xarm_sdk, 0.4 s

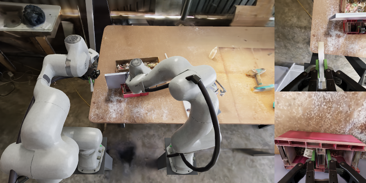R 448 9 60, 1 1 -100, -25 97 1, 29. L 345 276 345, 0 0 -100, 16 -99 0, 13. Camera -186 10 1229, 46 -1 -89, 1 -100 2
right.set_servo_cartesian([448.2, 9.4, 60.0, 179.6, 0.5, -165.6])
right.set_gripper_position(284)
left.set_servo_cartesian([345.4, 276.4, 345.0, 179.8, -0.1, 9.0])
left.set_gripper_position(128)

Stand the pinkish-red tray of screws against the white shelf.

right.set_servo_cartesian([445.4, 7.9, 70.9, 179.4, 0.1, -165.1])
right.set_gripper_position(427)
left.set_servo_cartesian([345.4, 276.5, 345.0, 179.8, 0.0, 8.9])
left.set_gripper_position(0)
